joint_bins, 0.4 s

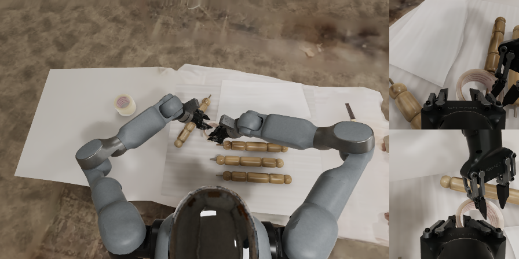R joints 15 55 -84 95 67 -27 -13, 464 16 121, 15 55 -82, 97 -26 0, 15. L joints 10 -53 44 -81 -33 39 40, 540 10 120, 15 -55 -82, -96 -26 0, 46. Camera -1 0 1277, 40 7 -91, 3 -100 -6

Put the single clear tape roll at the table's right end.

128 127 128 128 128 128 128 0 96 165 160 96 62 137 83 116
